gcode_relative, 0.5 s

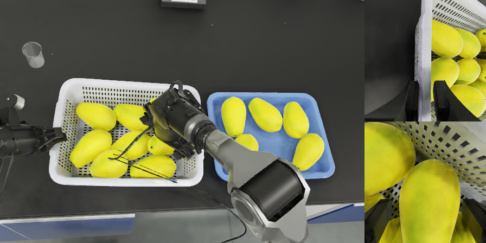R 317 -106 62, 8 -11 -99, -80 -60 0, 73. L 302 150 105, 39 -54 -75, -3 -82 57, 15. Camera -3 -1 859, 42 -17 -89, -6 -99 16

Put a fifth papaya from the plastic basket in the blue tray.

T1 G91 G1 X-3.1 Y-1.0 Z12.9 A-0.4 B0.4 C0.0 S48.2
T2 G91 G1 X0.3 Y0.3 Z0.0 A0.0 B0.0 C0.0 S0.0
